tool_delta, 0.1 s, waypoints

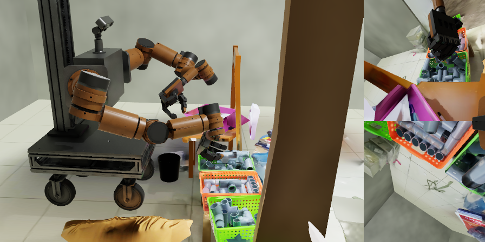R 208 789 1663, 79 61 -7, -17 11 -98, 28, tips -93 -77 146, -103 -122 147, -63 -118 142, -37 -90 42, -19 -109 35. L -9 649 1909, 60 70 -40, -64 11 -76, 57, tips -96 73 150, -108 132 156, -83 149 151, -37 90 43, -18 109 35. Camera 973, 0 34 94, 100 0 0

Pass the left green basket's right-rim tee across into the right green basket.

R500500500500500500498t499500500i500500500m500500500r500500500l499500499 L436635447455515524499t500500500i500500500m500500500r499500499l500500499
